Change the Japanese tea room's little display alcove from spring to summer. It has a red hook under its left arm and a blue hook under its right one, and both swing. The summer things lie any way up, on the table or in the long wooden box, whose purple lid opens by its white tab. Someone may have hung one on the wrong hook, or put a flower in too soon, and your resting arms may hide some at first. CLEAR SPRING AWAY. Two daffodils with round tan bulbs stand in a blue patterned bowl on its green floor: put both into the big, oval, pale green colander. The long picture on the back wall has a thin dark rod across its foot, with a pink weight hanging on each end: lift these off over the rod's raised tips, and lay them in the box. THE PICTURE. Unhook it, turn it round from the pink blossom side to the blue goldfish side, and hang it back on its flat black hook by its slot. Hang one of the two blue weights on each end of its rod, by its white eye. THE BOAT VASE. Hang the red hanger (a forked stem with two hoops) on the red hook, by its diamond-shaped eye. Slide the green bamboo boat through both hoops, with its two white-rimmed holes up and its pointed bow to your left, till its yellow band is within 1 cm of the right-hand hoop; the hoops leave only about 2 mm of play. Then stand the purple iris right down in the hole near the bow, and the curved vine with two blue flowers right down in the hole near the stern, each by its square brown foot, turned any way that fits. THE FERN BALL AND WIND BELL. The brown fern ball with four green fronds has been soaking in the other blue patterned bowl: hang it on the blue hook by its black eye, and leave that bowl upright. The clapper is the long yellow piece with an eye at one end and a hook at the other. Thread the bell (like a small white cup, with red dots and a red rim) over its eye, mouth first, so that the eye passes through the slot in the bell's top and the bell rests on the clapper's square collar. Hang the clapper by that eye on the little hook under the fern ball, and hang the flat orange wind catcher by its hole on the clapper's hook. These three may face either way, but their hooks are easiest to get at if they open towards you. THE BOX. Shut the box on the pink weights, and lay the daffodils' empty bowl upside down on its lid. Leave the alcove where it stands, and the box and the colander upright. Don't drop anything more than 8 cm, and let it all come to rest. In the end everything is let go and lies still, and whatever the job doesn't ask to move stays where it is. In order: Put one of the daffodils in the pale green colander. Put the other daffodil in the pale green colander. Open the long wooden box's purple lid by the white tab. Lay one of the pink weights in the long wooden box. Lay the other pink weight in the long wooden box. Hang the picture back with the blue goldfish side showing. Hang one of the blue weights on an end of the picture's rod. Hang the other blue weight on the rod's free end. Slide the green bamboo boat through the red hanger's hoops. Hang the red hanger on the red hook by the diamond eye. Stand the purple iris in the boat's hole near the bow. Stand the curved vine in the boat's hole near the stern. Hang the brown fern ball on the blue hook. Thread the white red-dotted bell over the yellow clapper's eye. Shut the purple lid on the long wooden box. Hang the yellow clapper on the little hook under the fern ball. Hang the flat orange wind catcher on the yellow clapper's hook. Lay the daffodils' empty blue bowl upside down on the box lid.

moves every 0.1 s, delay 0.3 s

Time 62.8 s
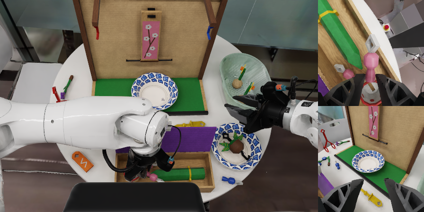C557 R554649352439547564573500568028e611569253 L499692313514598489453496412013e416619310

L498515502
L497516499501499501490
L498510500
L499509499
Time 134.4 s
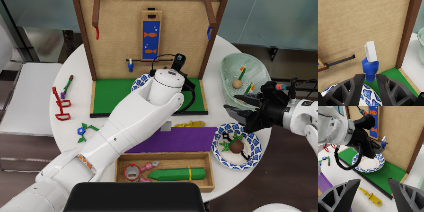C557 R554649352440547564573500568037e611618238 L523678404521552582596505472014e454648296

L501513512501498498490
L501510510500498499490
L501507508500498499490
L501505506
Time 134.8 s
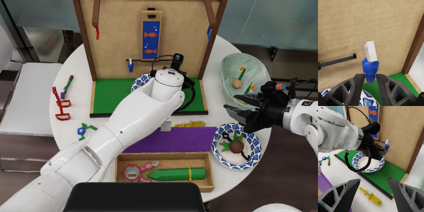C557 R554649352440547564573500568037e611618238 L523683409519551584597503476014e457645298

L500505505500499499490
L501504505
L502504505501499499490
L501504505
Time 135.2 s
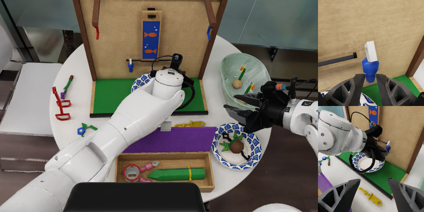C557 R555649352440547564573500568037e611618238 L523686412518551584598501478014e460643300

L501504503
L501501502
hold
L502499500
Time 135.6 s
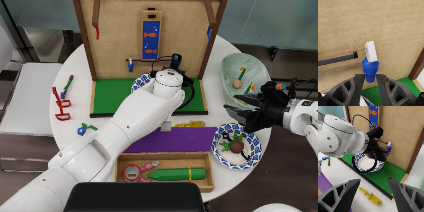C557 R555649352440547564573500568037e611618238 L523687414517550585598501479014e461642300

L502499500
L502499499
hold
hold
hold
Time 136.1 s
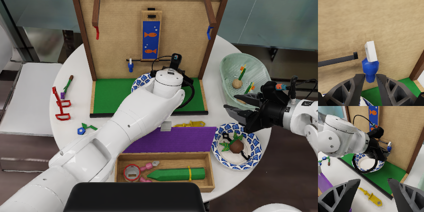C557 R555649352440547564573500568037e611618238 L523687414518550585598501479014e461641301

hold
L495501500
L491501499498500500490
L489501499
L491499500
L491500500
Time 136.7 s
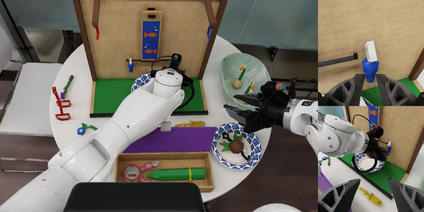C557 R555649352440547564573500568037e611618238 L522687414518551584598501479014e460642300

L491501500
L495500500
L495500500
L494500500
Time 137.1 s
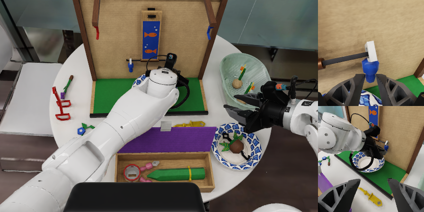C557 R555649352440547564573500568037e611618238 L518687414518551584598501479014e457644300

L494501500
L498504500
L500506500
L499505500
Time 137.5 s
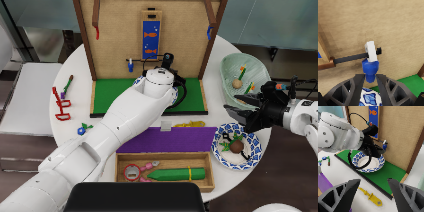C557 R555649352440547564573500568037e611618238 L516687414517551584598501479014e455644300

L501502499
hold
hold
hold
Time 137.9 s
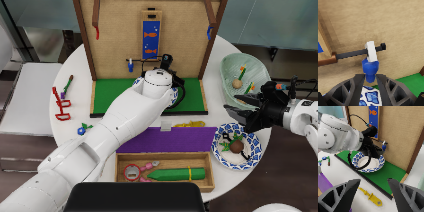C557 R555649352440547564573500568037e611618238 L516689414517551584598500479014e455645299

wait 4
L500501500500500500516
L500500500500500500516
L500500500500500500512
hold
hold
hold
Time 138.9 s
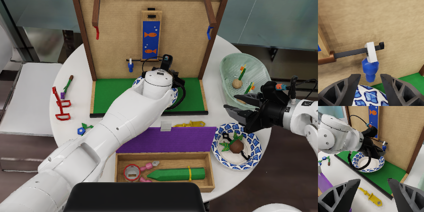C557 R555649352440547564573500568037e611618238 L516689414518551584598500479028e455645299

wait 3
L497492487
L494485475
L493474472498503501500
L493466473495506503500
L494456475493508505500
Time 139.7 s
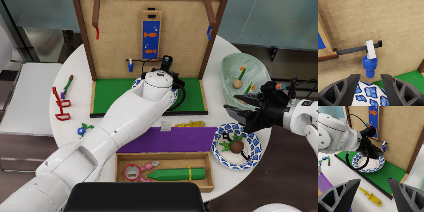C557 R555649352440547564573500568037e611618238 L515686408517552584598501479028e452647297

L495453474491510507500
L498452470490511507505
L501455466490510507505e460455542
L501461455489512511500e458442545
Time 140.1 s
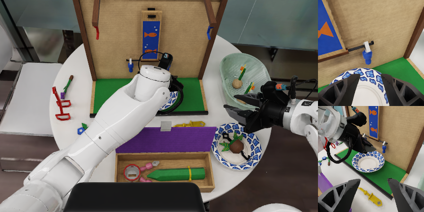C557 R555649352440547564573500568037e611618238 L513673396522564574594506467028e445648297

L505461445488514512500e468442539
L505469445489513511500e478450530
L505477449491512510500e485457523
L506483457493510508500e491463517
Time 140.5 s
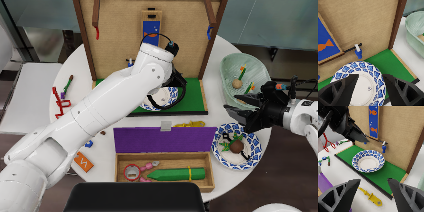C557 R555649352440547564573500568037e611618238 L516659383526574562589506455032e437636307

L503490480497505504500
L503496482498504503506
L506499472496506504506
L509496466495507504500e498470509
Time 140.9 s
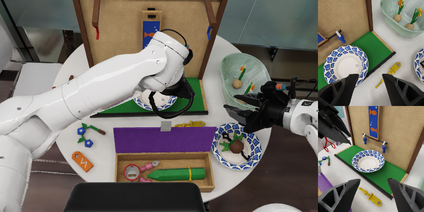C557 R555649352440547564573500568037e611618238 L519653367526583549582508443032e432622314

L504497481498504503500e496473507
L504501482498505503500
L506505472496507504500
L510505466496508504500
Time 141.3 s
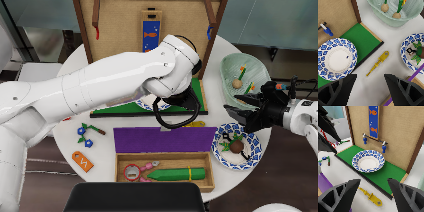C557 R555649352440547564573500568037e611618238 L522652355526587542577507436038e432614317

L506503479498505502500e502476505
L505506480497506503500e501473505
L503511477497508506500
L507515469496510505500
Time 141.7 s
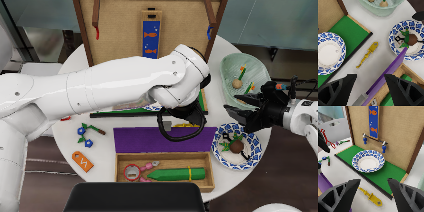C557 R555649352440547564573500568037e611618238 L526654343527590533570505429038e434609318

L505509481498506503500e505484502
L503513482497507504505e506480502
L502518479497511506505
L502520477497510506500
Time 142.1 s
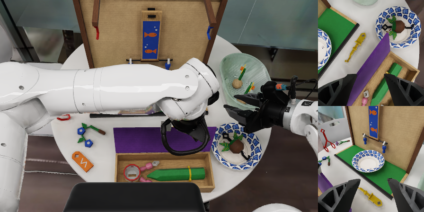C557 R555649352440547564573500568037e611618238 L528659333525593526562506421038e436603320

L501523480497511506500e512493501
L500528481496513507500e514493501
L497520489498509506500
L497522490498510506500
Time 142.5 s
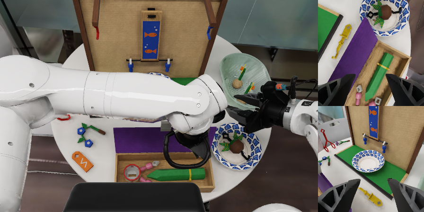C557 R555649352440547564573500568037e611618238 L530667324521596517548505412042e440600320

L496529489497514508500e518485500
L496522491497508505500e515475500
L491517503500507506500
L492521500499510507500
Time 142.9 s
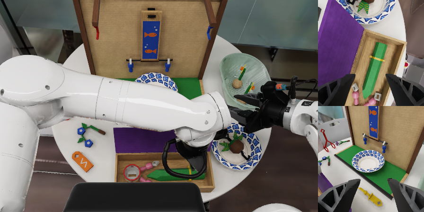C557 R555649352440547564573500568037e611618238 L530678317515599508530504405042e446598320

L492521499499509507500
L494511502500504504500
L495509503500504503500
L496510502500505503500e512490497
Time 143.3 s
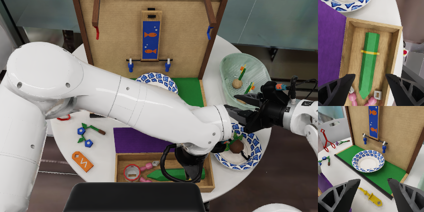C557 R555649352440547564573500568037e611618238 L527685316507600505518504402042e453590320

L495510502500504503500e512491496
L496508503500504503500
L496507502500503503500
L497507500500503502500e511490496
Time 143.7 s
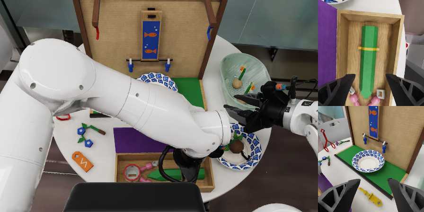C557 R555649352440547564573500568037e611618238 L525689316504600504512504401042e457587318

L497507500499503502500e513486494
L496506504500503502500
L497504504
Le508491496
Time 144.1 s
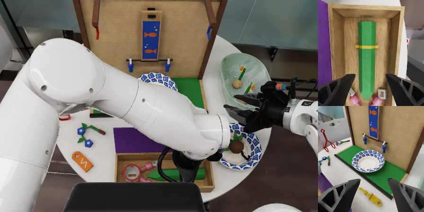C557 R555649352440547564573500568037e611618238 L524692316501600503506503400042e461585317

Le508490496
L499499503
hold
hold
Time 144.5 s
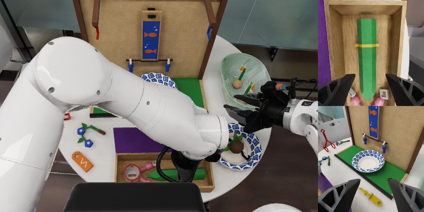C557 R555649352440547564573500568037e611618238 L524693317500600503505503400042e463583316

hold
L499510501
L498519502
L497519501e512504497
L499515501e513499495
L498512503
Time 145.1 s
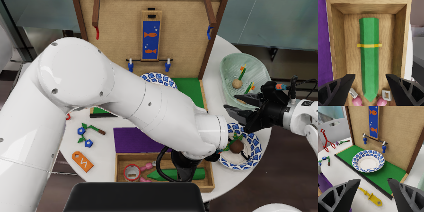C557 R555649352440547564573500568037e611618238 L523697317500600503505503400042e465583316

L498511502
L500508500
L500506500
L500507500
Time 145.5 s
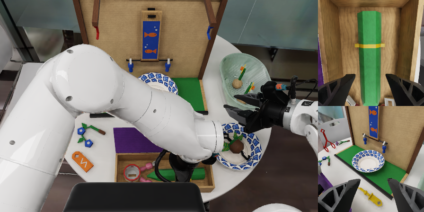C557 R555649352440547564573500568037e611618238 L523702318500600503505503400042e468585315

L500508500e506502498
L500507500e506502498
L499505502
L500503501
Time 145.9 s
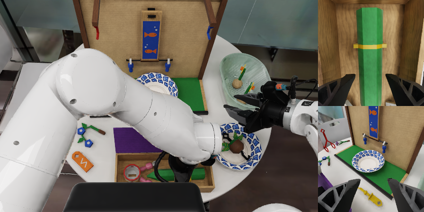C557 R555649352440547564573500568037e611618238 L523705318500600503505503400042e469586315

hold
L500500500500500500460
L500500500500500500460
L500500500500500500466
